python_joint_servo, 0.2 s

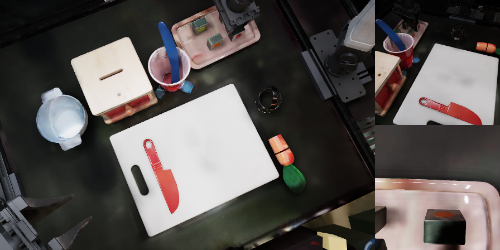R joints -43 96 55 -37 10 40, 201 -264 27, 26 3 -97, 9 -100 -1, 34. L joints -42 65 64 -50 -50 -43, -90 202 246, 30 -82 -49, -94 -35 1, 45. Camera -117 14 735, 17 -8 -98, -40 -92 0
right.servo_j([-0.751, 1.676, 0.954, -0.643, 0.168, 0.698])
right.gripper.move(0.034)
left.servo_j([-0.739, 1.131, 1.125, -0.870, -0.872, -0.751])
left.gripper.move(0.045)

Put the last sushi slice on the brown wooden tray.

right.servo_j([-0.763, 1.664, 0.944, -0.638, 0.168, 0.704])
right.gripper.move(0.000)
left.gripper.move(0.044)
